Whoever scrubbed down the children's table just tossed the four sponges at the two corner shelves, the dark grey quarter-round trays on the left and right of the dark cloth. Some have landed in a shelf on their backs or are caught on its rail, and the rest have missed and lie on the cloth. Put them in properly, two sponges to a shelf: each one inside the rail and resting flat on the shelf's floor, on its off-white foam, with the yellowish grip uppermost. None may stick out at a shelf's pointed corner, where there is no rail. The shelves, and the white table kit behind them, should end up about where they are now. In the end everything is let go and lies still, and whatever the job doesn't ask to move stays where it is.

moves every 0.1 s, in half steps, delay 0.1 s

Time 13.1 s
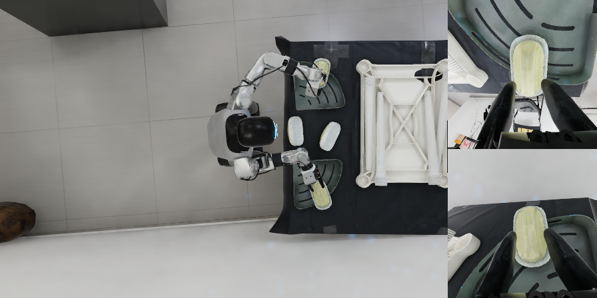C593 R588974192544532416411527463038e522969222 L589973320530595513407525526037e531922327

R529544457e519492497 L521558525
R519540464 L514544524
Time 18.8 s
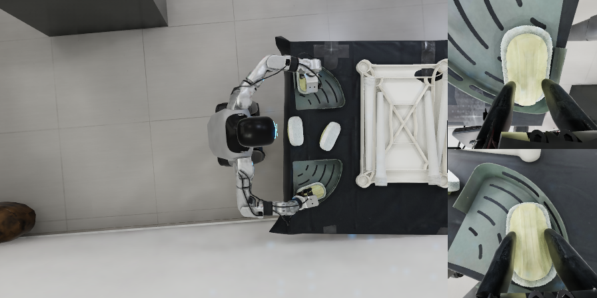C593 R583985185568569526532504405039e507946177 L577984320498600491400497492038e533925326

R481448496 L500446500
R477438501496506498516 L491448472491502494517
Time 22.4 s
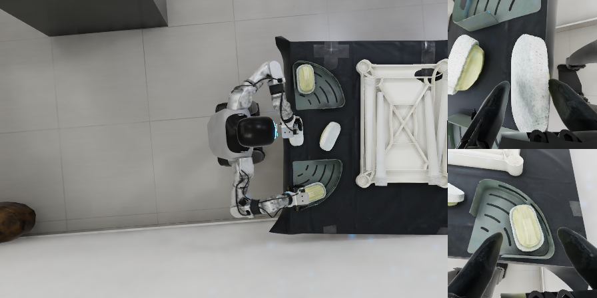C593 R572968186573568503513491401077e499945176 L563986258535579449407535491048e533939322

Re497490495 L507498500498500501460
L509496503500500500475
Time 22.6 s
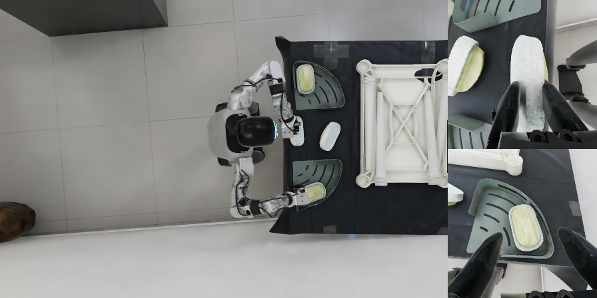C593 R572968185573568503512491401077e499944176 L564986257534578448407535492024e533939322

L509492503500500500477
L511490502500500500477
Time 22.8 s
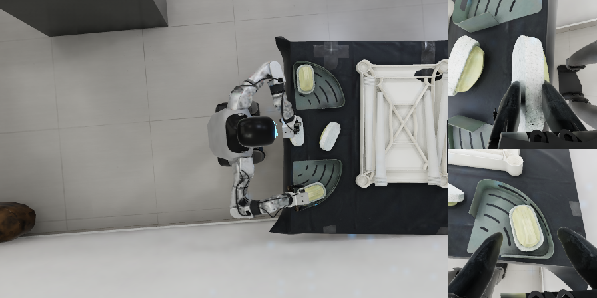C593 R572968185573568503513491401077e499944176 L564986257534579448407535492023e533938322

L508478502500498500477
L508468502
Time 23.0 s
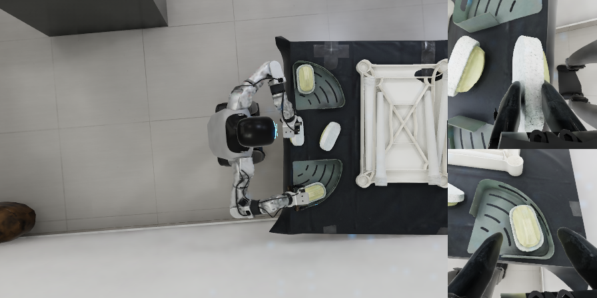C593 R572968186573568503513491401077e499944176 L565986258534579448407535492023e533938322

L505464504499482503490
L503468505498468504490
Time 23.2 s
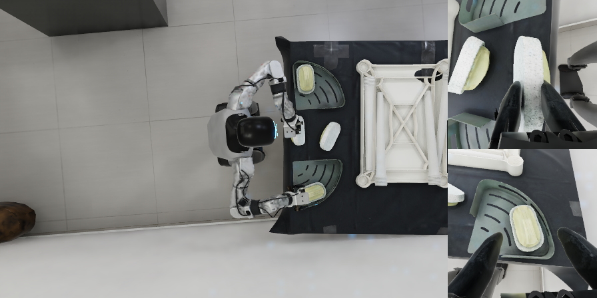C593 R572968186573568503513491401077e499944176 L566983258535579449407535490022e534937322

R502500511496492501474 L512468518494444506490
R506500520493482500474 L518468531491430508490
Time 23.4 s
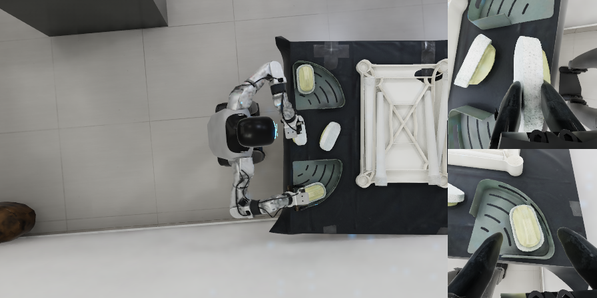C593 R572968186573568504513491401071e499944175 L567981258540578453409535479022e534939320

R515502555486468497486 L527466545486424507490
R524504580481460496500 L532466553483424507490
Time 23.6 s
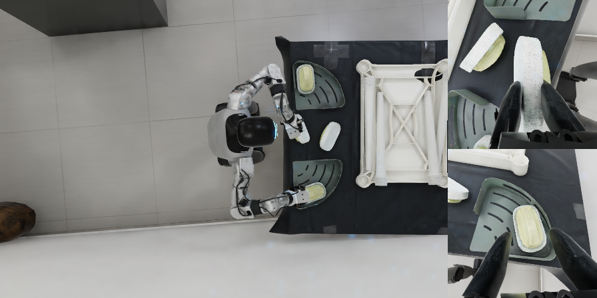C593 R573968188573568507519489402052e500943175 L568978260548578460415531458022e533946317

R531506609480454494500 L538470561477424505490
R529512617478454495500 L534472559468428506490e480500525
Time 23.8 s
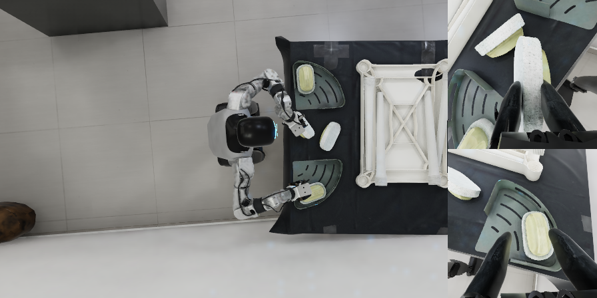C593 R576967196573567513532483407052e504942175 L571976265556576468427528437022e531952314

R528518623480454494500 L536476558463428505490e474488541
R526522624478456495500 L535478549456430505490
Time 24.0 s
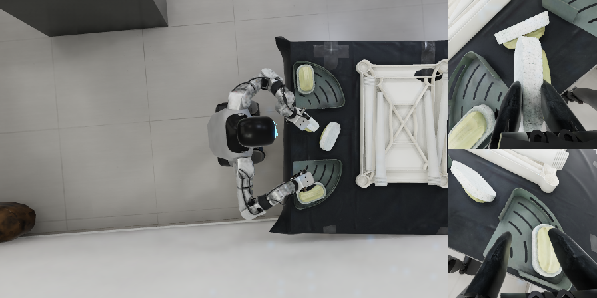C593 R580967207573566520544477413052e511942175 L575974271562574476444521420022e528953315

R528526623477456494500 L534482545449432507490
R526532619477458494500 L541478555451430506490
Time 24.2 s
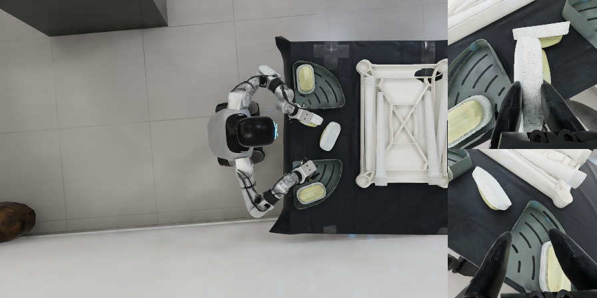C593 R583967219572564527555471422052e520942178 L577973275566573480462509408022e526953318

R529536613476458492500 L543480555451432506490
R533532615476458489500 L542482554451434506490
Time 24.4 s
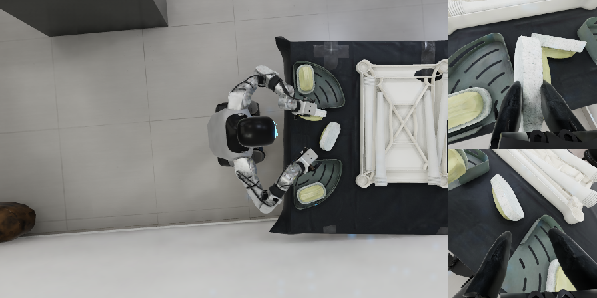C593 R586969231570563533564465432052e529944182 L581971280569571484483495402021e524954318

R536530606476458485500 L540486557453432505490
R538528597477458484500 L539486556453432505490
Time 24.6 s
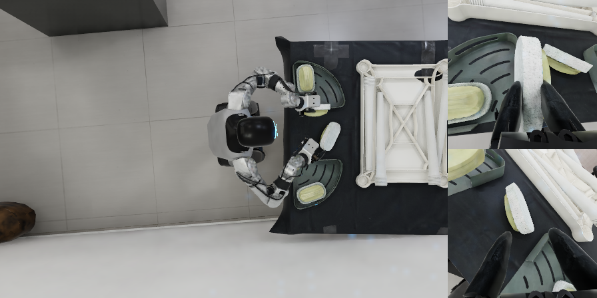C593 R589971241567564538571459443052e535944188 L585970285570570489504482402021e523956317

R532524567482466483500 L537490557456430502490
R527520545486472485500 L537492557460428500490
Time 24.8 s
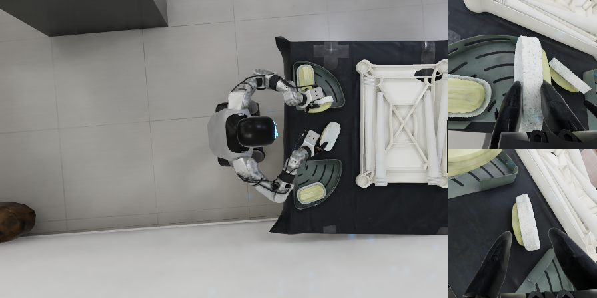C593 R592974249565563542576453455052e540944192 L588970290571570494524468408021e522958315

R517508522493484490500 L537492557463424495490
R510494515497492492500 L536492558468422492490
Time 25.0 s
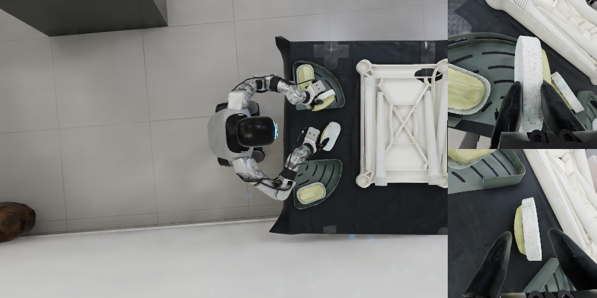C593 R593977252563564544577450462052e542943194 L591970294571571501544458421021e523960311

R507486510501496494500 L533492555472422487490
R507484510501498494500 L531494551477422484490
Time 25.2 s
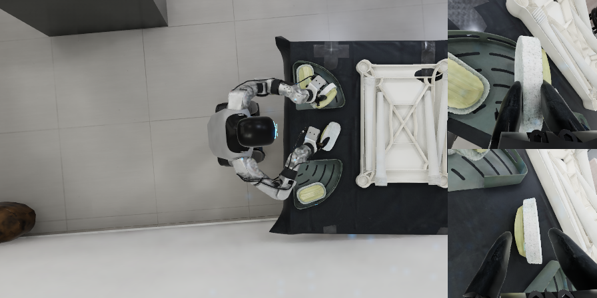C593 R594977252563564544578449463052e542943194 L595970299571570511560449438021e524961307

R507484510501498494500 L526496543483426478490e515510432
R508484509500498493500 L521496536488430474490e513506429
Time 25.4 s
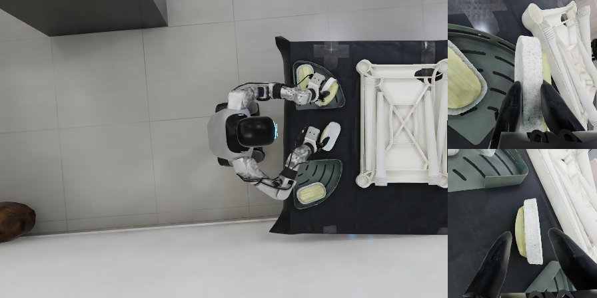C593 R594977252563564545578449464052e542943194 L597970303569569522570443458021e525963301

R506488506 L515494526495446477490
R504492502 L512490518498458479490
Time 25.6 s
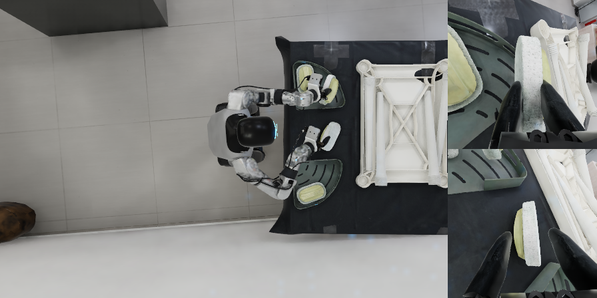C593 R594976253563563545577448464052e542943195 L598972306567566533574437476021e526964295

R501496502 L508488504501480487490
R499496503 L508486497502494492490
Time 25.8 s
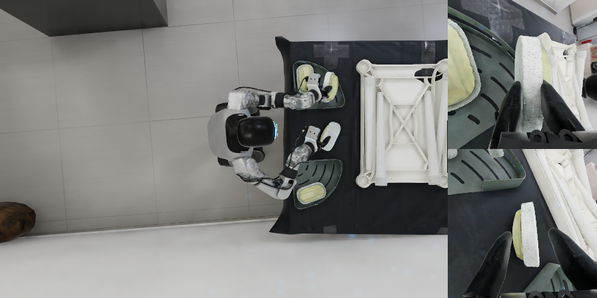C593 R595976253564562545577447464052e543943195 L599972308565564541574434486021e526964292

L507484493503502493490
L508484490503504493490
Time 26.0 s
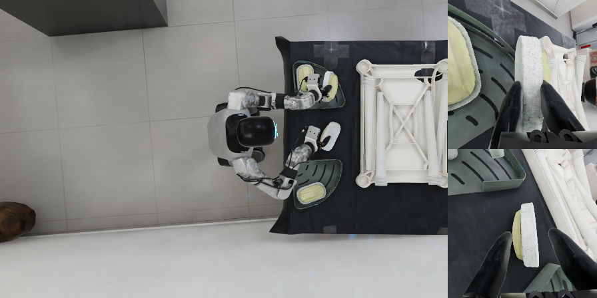C593 R595976253564562545577447464052e543943195 L599972308564564543574433488021e526964291

L510484489504504495490
L508484487504504495490
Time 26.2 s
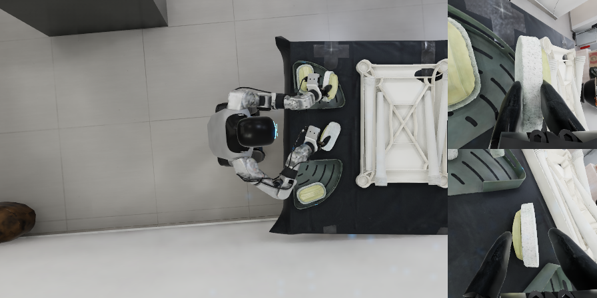C593 R594976253564562545577447464052e543943195 L599972309565563543573433489021e527964291

L506486491502504496490
L503494493
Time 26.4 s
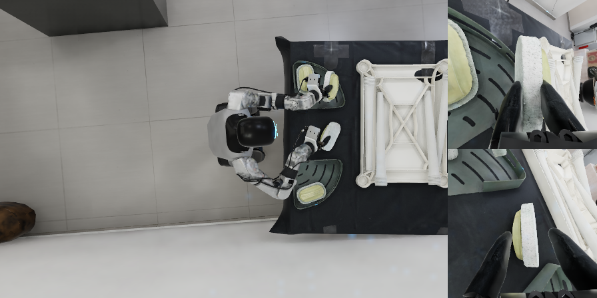C593 R594976253564562545577447464052e543943195 L599971308565562543572432488021e527963291

L504494495
L502498496
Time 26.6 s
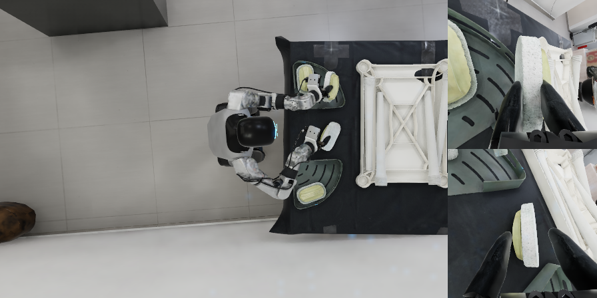C593 R594976253564562545577447464052e543943195 L599971308566562543572432487021e527963291

hold
hold
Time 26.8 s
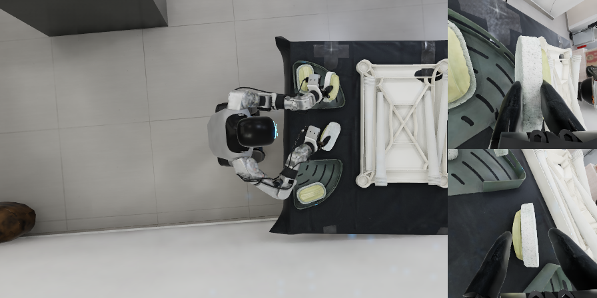C593 R594975253564562545577447464052e543943195 L600970308566561543572432487021e527963291

hold
L497492492497506499490
L494486487497512499490
L481484464494530502490
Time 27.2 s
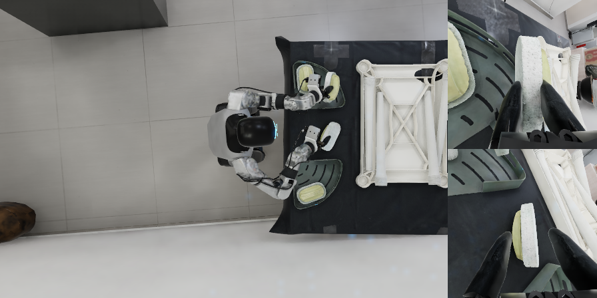C593 R595975253564562545577447464052e543943195 L600969307568561541571431485021e527963292

L471488445491546504490
L462490420487562502490
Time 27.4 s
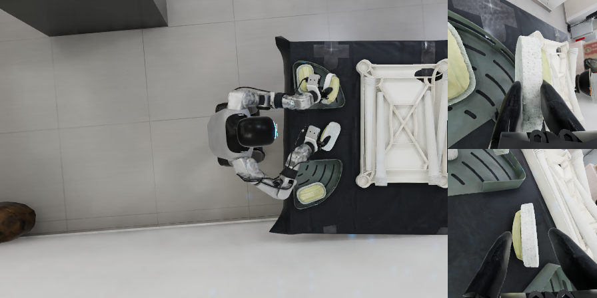C593 R595975253564562545577447464052e543943195 L598968304571562534570431480021e525964293

L456492407484570498490
L451500400484572494490
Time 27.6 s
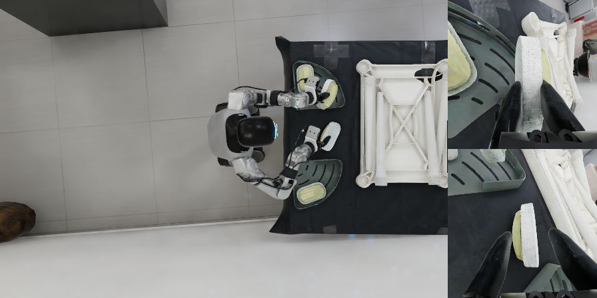C593 R595975253564562545577447464052e543943195 L595967297576563518565430470021e522966295

L452502398485572491490e453518512
L453506399484572487490
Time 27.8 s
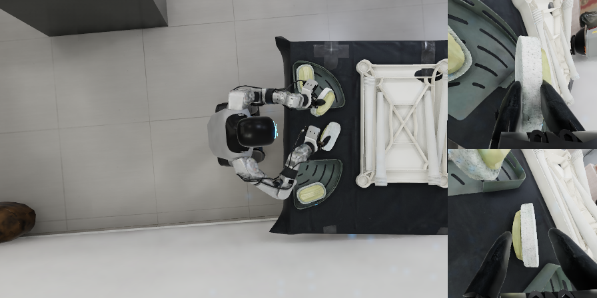C593 R595975253564562545577447464052e543943195 L590967289578562499556428459021e518967297

L452508402485572484490
L455516417485566481490
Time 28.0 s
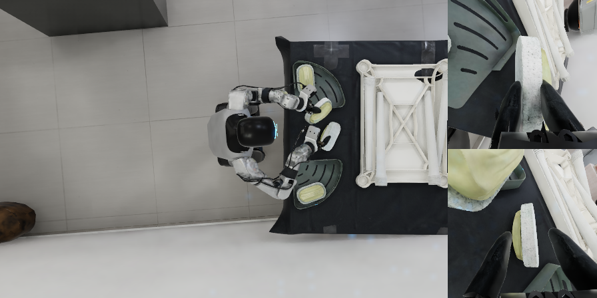C593 R595975253564562545577447464052e543943195 L586968280578558479543424451021e514968299

L458520422485562481490
L470526448487544487490e473504506
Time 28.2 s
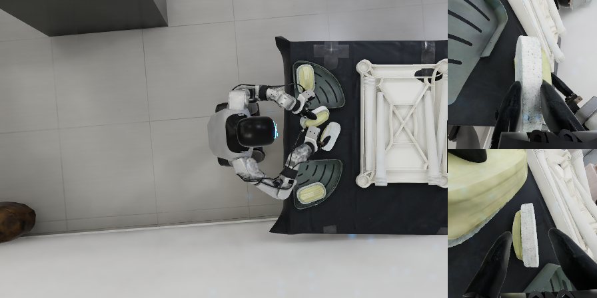C593 R595975253564562545577447464052e543943195 L583969273576552461527420446021e510969301

L481528467490530492490e483504497
L492550491493514497490
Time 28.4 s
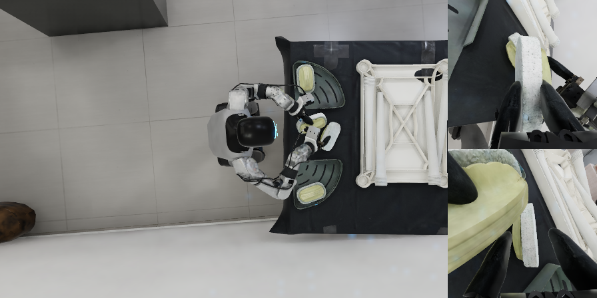C593 R595975253564562545577447464052e543943195 L580971267572547449516417446021e508969303

L496578505
L498580508
